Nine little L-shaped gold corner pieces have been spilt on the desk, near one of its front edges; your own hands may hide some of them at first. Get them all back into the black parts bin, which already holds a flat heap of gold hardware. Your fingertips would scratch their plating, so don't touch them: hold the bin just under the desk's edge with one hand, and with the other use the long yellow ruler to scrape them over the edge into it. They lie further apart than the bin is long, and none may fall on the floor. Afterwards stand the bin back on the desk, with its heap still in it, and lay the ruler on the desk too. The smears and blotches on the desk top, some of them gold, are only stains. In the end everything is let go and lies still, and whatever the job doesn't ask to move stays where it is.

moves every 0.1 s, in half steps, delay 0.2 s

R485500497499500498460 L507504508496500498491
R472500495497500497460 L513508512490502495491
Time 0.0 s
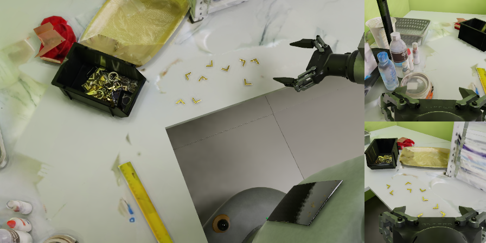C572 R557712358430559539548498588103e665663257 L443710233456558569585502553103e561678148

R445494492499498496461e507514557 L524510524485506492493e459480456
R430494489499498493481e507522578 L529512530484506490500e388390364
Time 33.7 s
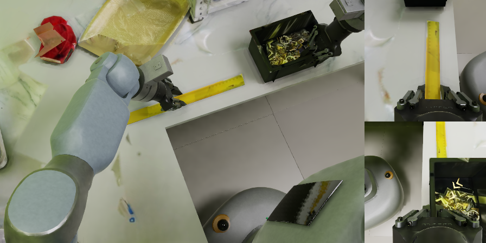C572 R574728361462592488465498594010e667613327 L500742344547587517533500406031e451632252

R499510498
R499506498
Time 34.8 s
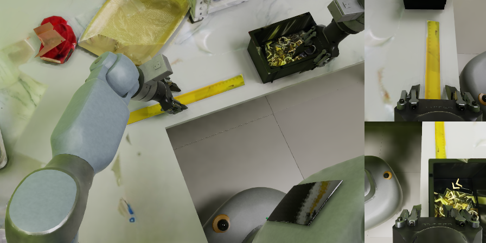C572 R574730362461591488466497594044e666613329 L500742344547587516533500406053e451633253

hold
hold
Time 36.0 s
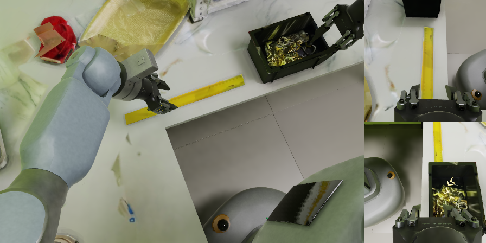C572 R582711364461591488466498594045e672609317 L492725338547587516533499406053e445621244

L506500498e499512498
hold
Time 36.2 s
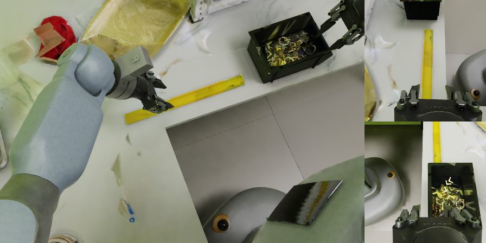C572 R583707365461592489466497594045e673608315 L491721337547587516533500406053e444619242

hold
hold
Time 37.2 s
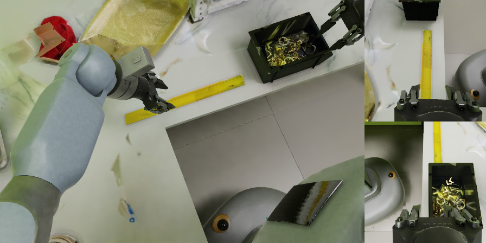C572 R583707365461592488466497594045e673608315 L492721337547587516533500406053e444620241

hold
hold
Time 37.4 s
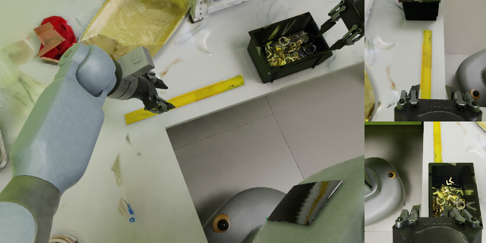C572 R583707365461592488466497594045e673608315 L492721337547587516533500406053e444620241

hold
hold
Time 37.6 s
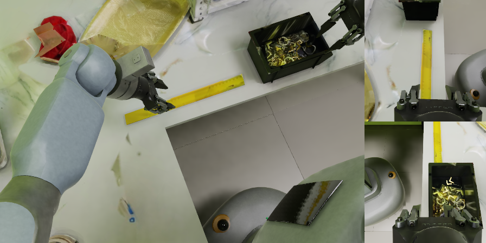C572 R583707365461592488466497594045e673608315 L492721337547587516533500406053e444620241

done
